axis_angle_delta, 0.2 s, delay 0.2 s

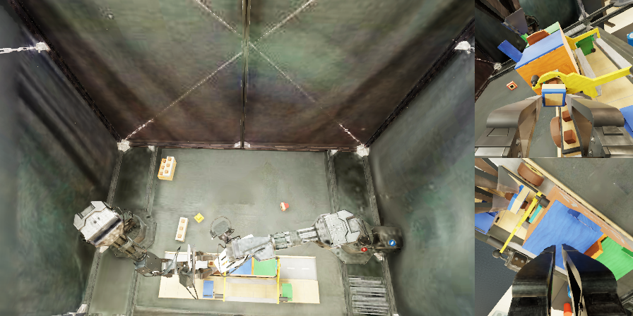R -112 10 200, 0 1 -100, 60 -80 0, 6. L -123 90 114, 10 -97 -23, -88 2 -47, 30. Camera -224 7 1240, 44 1 -90, 3 -100 0

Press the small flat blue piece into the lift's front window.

right position: 0.4 1.2 -1.4; rotation: 0.07 0.00 1.00 6.7; gripper: 0.1
left position: -0.1 0.0 0.2; rotation: -0.48 0.82 -0.32 0.7; gripper: 0.0
